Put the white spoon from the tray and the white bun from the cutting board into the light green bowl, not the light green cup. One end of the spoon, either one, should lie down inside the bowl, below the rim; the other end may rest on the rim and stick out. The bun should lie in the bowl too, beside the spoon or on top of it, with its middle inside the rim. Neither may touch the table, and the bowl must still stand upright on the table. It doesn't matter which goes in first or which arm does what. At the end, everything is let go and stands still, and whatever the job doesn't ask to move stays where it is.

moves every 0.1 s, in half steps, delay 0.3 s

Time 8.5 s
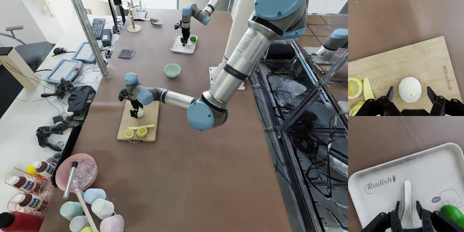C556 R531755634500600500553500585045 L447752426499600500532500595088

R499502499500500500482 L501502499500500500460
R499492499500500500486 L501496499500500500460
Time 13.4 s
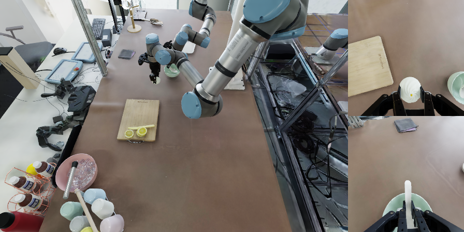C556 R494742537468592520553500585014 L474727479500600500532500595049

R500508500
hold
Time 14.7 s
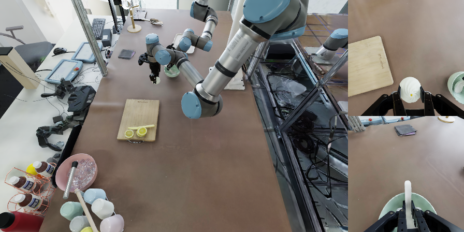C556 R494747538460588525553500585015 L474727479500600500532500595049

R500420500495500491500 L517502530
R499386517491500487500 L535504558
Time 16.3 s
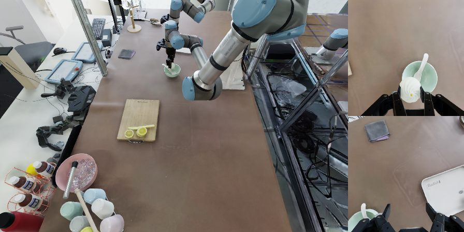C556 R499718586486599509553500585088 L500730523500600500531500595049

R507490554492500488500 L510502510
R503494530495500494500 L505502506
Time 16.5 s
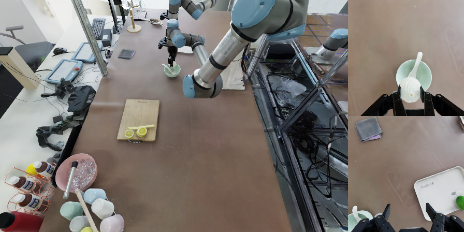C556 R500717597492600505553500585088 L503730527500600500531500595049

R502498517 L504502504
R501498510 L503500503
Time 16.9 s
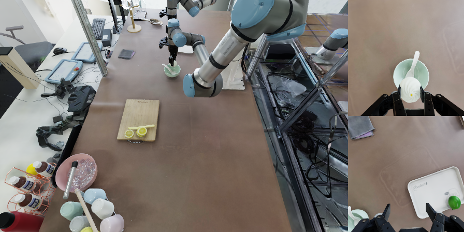C556 R501716606499600500553500585088 L505730530500600500531500595049

hold
hold
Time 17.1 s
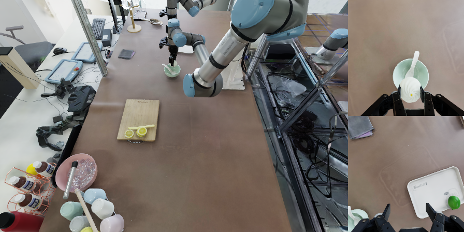C556 R501716607500600500553500585088 L505731530500600500532500595049

hold
hold
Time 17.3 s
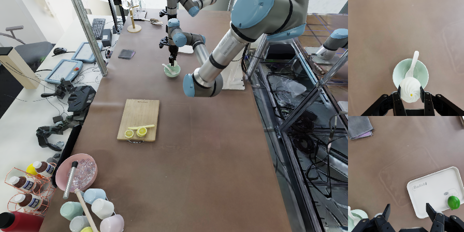C556 R501716607500600500553500585088 L505731530500600500532500595049

hold
L503516500
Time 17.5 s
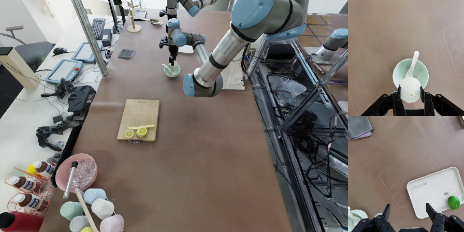C556 R501716608500600500553500585088 L505731530500600500532500595049

L504532502
L507554502
L507574502
L506582500
L506586500
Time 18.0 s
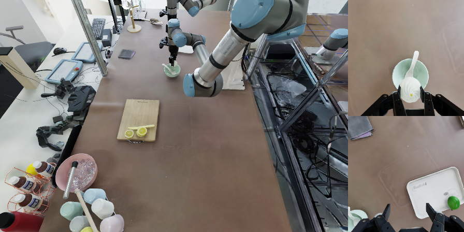C556 R501716608500600500553500585088 L505732530500600500532500595049

L504580499
L503572497
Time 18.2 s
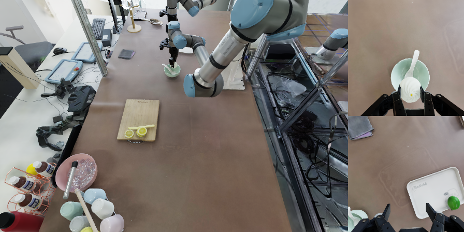C556 R501715608500600500553500585088 L506734531500600500532500595049

L503558497
L500546497
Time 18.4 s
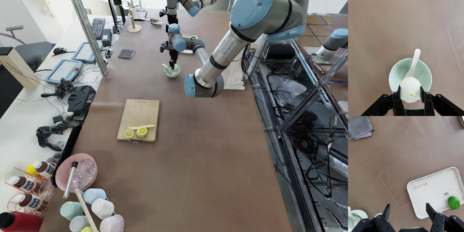C556 R501715607500600500553500585088 L506740531500600500532500595049

L500532497
L500520497
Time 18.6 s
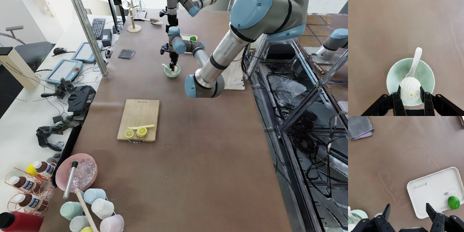C556 R501715607500600500553500585088 L506745531500600500532500595049

L500512497
L501508499
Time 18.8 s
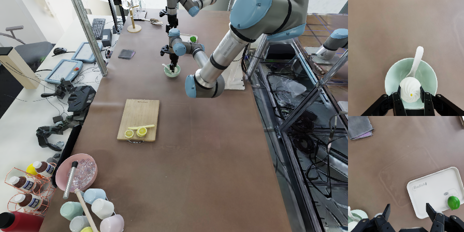C556 R501716607500600500553500585088 L506747531500600500532500595049

L501506499
L501504499
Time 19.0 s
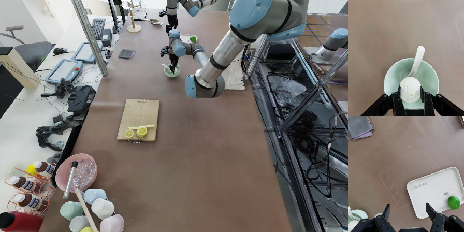C556 R501716607500600500553500585088 L506749531500600500532500595049

L501504499
hold
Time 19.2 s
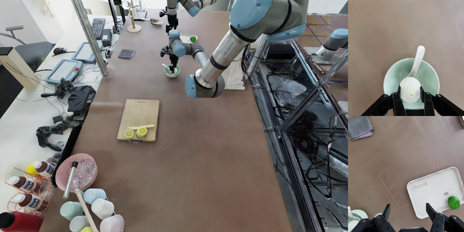C556 R501716607500600500553500585088 L506749531500600500532500595049

hold
hold
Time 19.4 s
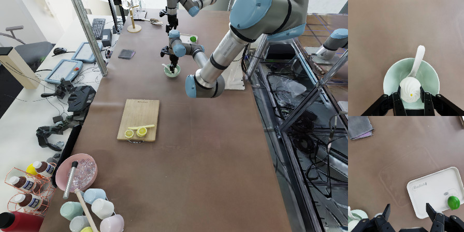C556 R501716607500600500553500585088 L506749531500600500532500595049

L499500499500500500520
L499502499500500500520
L500500500500500500520
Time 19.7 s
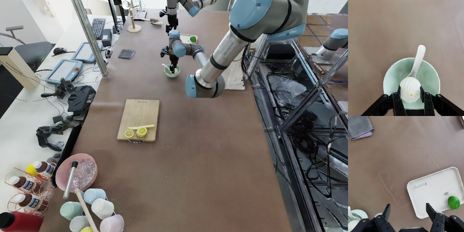C556 R501716607500600500553500585088 L506750531500600500532500595049

L500500500500500500520
L500490500500500500514
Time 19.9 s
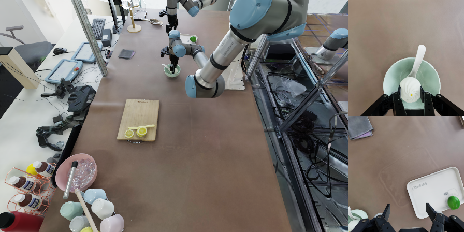C556 R501716607500600500553500585088 L506750530500600500532500595049

L500480500
L500456500
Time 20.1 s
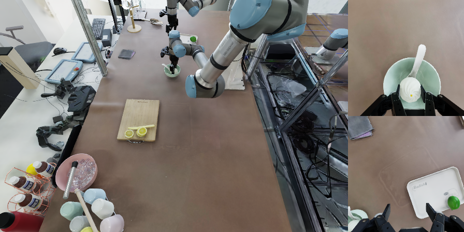C556 R501716607500600500553500585088 L506750530500600500532500595061

L499434501
L497402494
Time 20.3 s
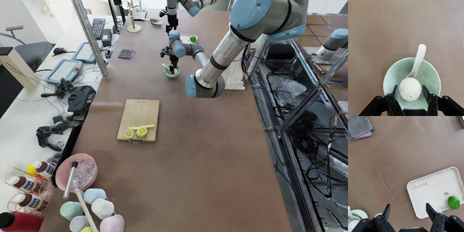C556 R501716607500600500553500585088 L506750530500600500532501595068

L496376487
L494356464501500499520
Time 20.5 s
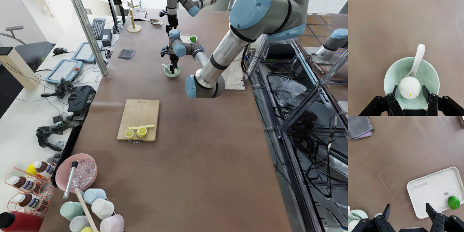C556 R501716607500600500553500585088 L507748530500600499532501595068

L493346443501500499520
L493362422500500500520
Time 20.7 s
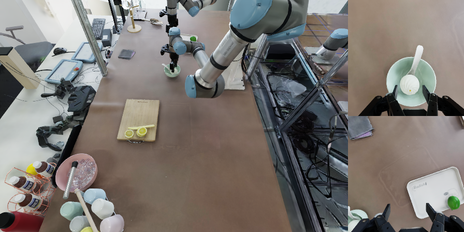C556 R501716607500600500553500585088 L507743530500600499532501595068

L493380408500500500520
L493410411
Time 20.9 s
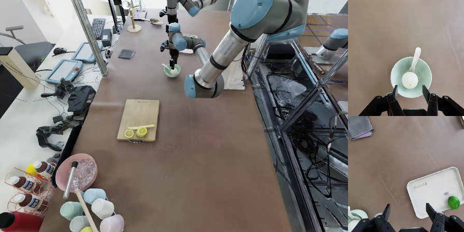C556 R501716607500600500553500585088 L507737530500600499532500595068

L494432418
L496454440
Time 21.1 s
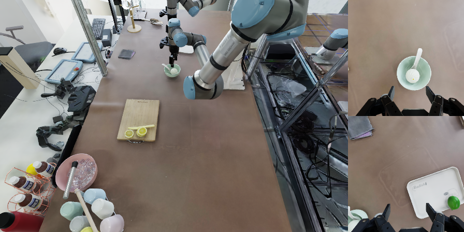C556 R501716607500600500553500585088 L506726525500600500532500595085

L497472462
L496482479
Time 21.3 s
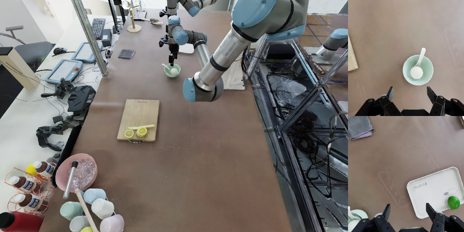C556 R501716607500600500553500585088 L506721520500600500532500595087

L498490489
L497494494
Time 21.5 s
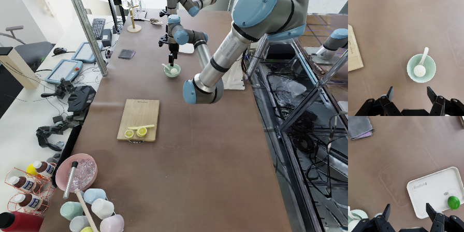C556 R501716607500600500553500585088 L506718515500600499532500595087

L497496497
L497496497
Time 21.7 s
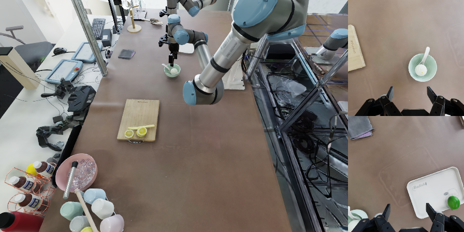C556 R501716607500600500553500585088 L506717514500600499532500595087

hold
hold
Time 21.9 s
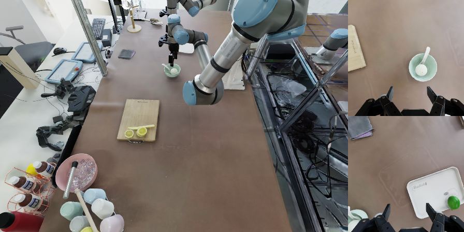C556 R501716607500600500553500585088 L505716513500600500532500595087

hold
hold
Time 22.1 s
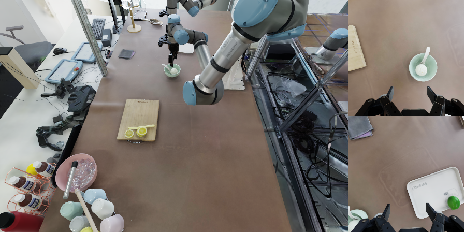C556 R501716607500600500553500585088 L505716513500600500532500595087

hold
hold
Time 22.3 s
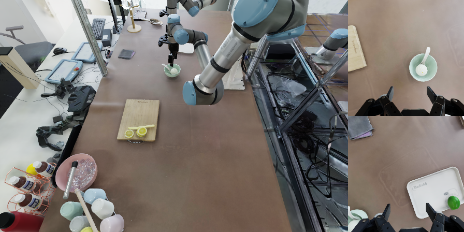C556 R501716607500600500553500585088 L505716513500600500532500595087

hold
hold
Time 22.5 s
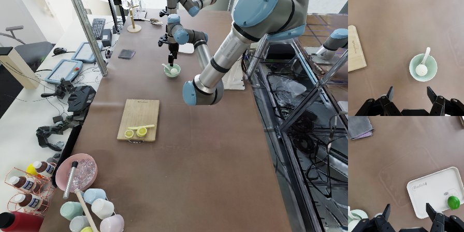C556 R501716607500600500553500585088 L505716513500600500532500595087

hold
hold
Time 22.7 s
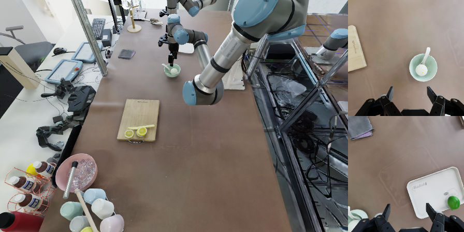C556 R501716607500600500553500585088 L505716513500600500532500595087

hold
hold
